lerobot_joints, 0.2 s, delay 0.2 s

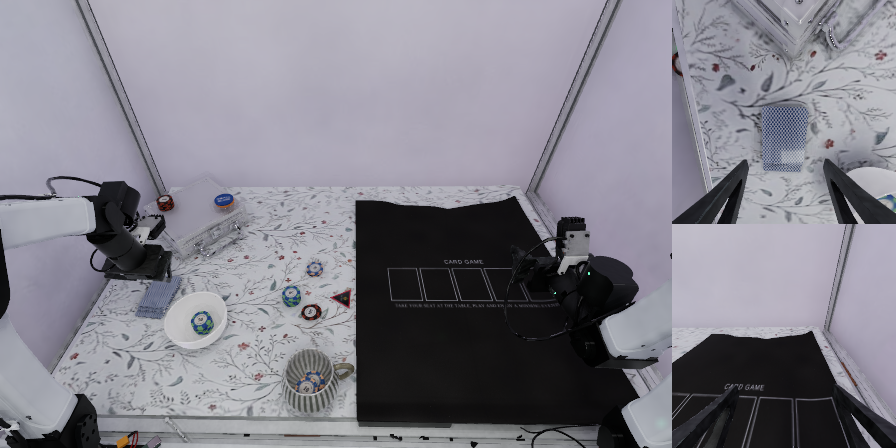R joints -3 91 13 71 -6 0, 378 -397 129, 99 7 -14, 6 -100 -2, 95. L joints 4 95 62 -40 1 7, 347 424 71, 26 1 -97, -3 -100 -2, 73. Camera -153 1 680, 74 3 -67, 2 -100 -2
{"right_j1.pos": -2.6, "right_j2.pos": 90.7, "right_j3.pos": 13.4, "right_j4.pos": 71.1, "right_j5.pos": -6.1, "right_j6.pos": 0.0, "right_grip.pos": 100, "left_j1.pos": 3.8, "left_j2.pos": 95.0, "left_j3.pos": 61.7, "left_j4.pos": -40.5, "left_j5.pos": 1.1, "left_j6.pos": 6.5, "left_grip.pos": 78}

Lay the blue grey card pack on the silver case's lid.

{"right_j1.pos": -2.6, "right_j2.pos": 90.7, "right_j3.pos": 13.4, "right_j4.pos": 71.1, "right_j5.pos": -6.1, "right_j6.pos": 0.0, "right_grip.pos": 100, "left_j1.pos": 4.0, "left_j2.pos": 92.8, "left_j3.pos": 59.6, "left_j4.pos": -40.8, "left_j5.pos": 2.2, "left_j6.pos": 8.0, "left_grip.pos": 79}
